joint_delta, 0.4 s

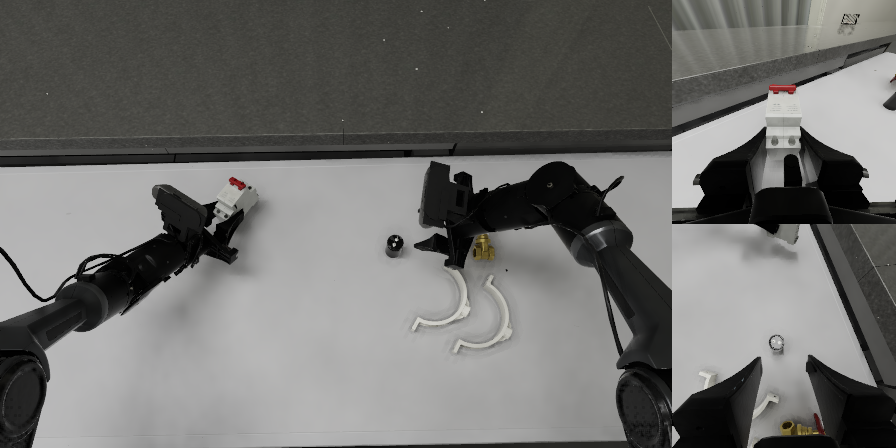R joints 3 114 -82 42 57 -98, 416 -138 99, 16 53 -83, 98 -18 7, 52. L joints -1 114 -50 50 -43 -29, 464 190 59, 76 -48 -44, -54 -84 -1, 34. Camera 143 -10 726, 41 2 -91, 1 -100 -2

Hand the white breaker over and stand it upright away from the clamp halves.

R503519515528500499501 L502534504477483530466
